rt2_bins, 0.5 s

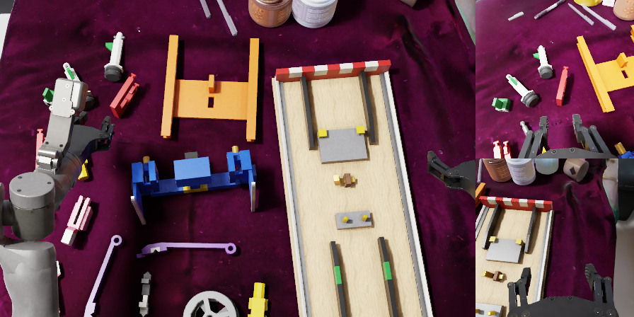R 467 -315 174, 77 24 -59, 29 -96 0, 72. L 509 277 124, 76 -10 -64, -15 -99 -2, 34. Camera 126 13 1113, 32 2 -95, 6 -100 0

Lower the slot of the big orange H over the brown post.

0 128 128 128 128 128 128 0 159 87 102 128 138 146 138
